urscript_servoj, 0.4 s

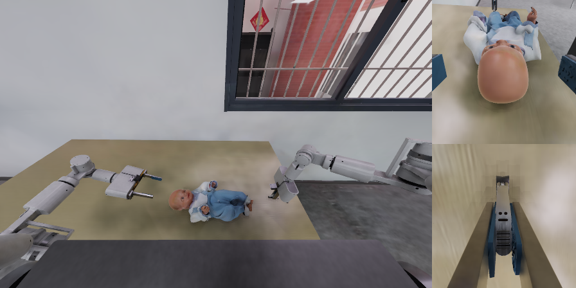R joints -20 55 1 -79 80 74 -39, 413 -341 43, 0 9 -100, 99 -11 -1, 9. L joints -110 -56 104 -76 -108 90 86, 400 320 168, -6 -94 -32, -100 4 6, 94. Torso joints 227. Base. Camera 56 -1 739, 77 0 -64, 0 -100 -1
servoj([-0.3450, 0.9637, 0.0235, -1.3789, 1.3886, 1.2845, -0.6825]) # right
rq_move(232) # right
servoj([-1.9246, -0.9732, 1.8235, -1.3263, -1.8809, 1.5712, 1.5021]) # left
rq_move(0) # left
set_torso([0.227])
set_base([0.000, 0.000, 0.0000])

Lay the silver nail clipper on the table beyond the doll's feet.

servoj([-0.2817, 1.1567, -0.0974, -1.3611, 1.4000, 1.2415, -0.5047]) # right
rq_move(255) # right
set_base([0.000, 0.000, 0.0032])
